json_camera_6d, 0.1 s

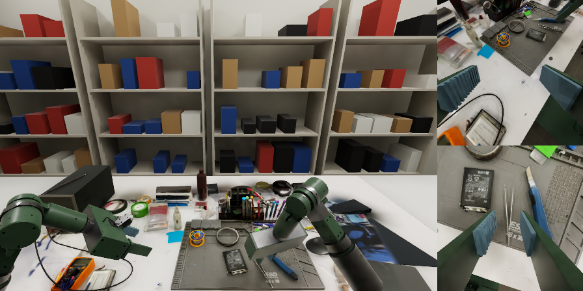R 139 344 638, -12 75 65, 95 -10 30, 33. L -223 270 586, 53 53 66, 65 24 -72, 86. Base. Camera 594, 0 -95 -32
{"right": {"position": [0.139, 0.344, 0.638], "rotation": [-0.288, -0.649, 0.704, 0.950, -0.101, 0.295], "gripper": 0.033}, "left": {"position": [-0.223, 0.270, 0.586], "rotation": [0.541, -0.812, 0.220, 0.650, 0.238, -0.721], "gripper": 0.086}, "base": [0.000, 0.000, 0.000]}

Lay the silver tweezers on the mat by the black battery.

{"right": {"position": [0.138, 0.348, 0.639], "rotation": [-0.288, -0.649, 0.704, 0.950, -0.101, 0.295], "gripper": 0.033}, "left": {"position": [-0.223, 0.270, 0.586], "rotation": [0.541, -0.811, 0.220, 0.650, 0.237, -0.722], "gripper": 0.086}, "base": [0.000, 0.000, 0.000]}
